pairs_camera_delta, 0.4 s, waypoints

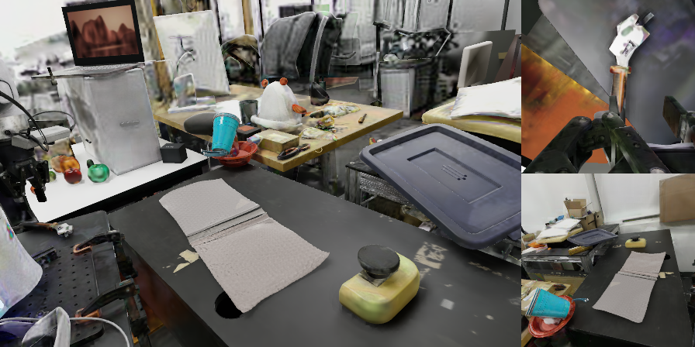R -573 73 839, 13 94 30, -17 32 -93, 48. Camera 477, -9 -90 -43

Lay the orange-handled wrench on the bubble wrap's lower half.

position x=+4 y=+18 z=+12 rotation rx=+1.3 ry=+0.6 rz=+0.7 grip=+1
